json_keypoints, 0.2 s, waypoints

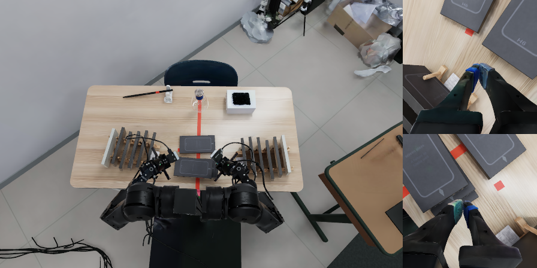R 206 -101 84, 35 41 -84, 78 -63 2, 0. L 223 139 85, 45 -29 -84, -83 -48 -28, 0. Camera -37 -37 1210, 33 1 -94, 1 -100 -1
{"right": {"points": [163.0, -150.5, 185.2, 197.8, -94.9, 84.2, 213.3, -107.5, 84.6]}, "left": {"points": [169.3, 173.9, 185.8, 215.1, 134.1, 81.8, 231.8, 143.6, 87.5]}}

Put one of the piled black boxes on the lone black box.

{"right": {"points": [143.6, -144.8, 155.5, 176.4, -89.0, 53.9, 191.9, -101.6, 54.0]}, "left": {"points": [148.5, 167.8, 157.9, 193.5, 127.8, 53.7, 210.2, 137.3, 59.2]}}
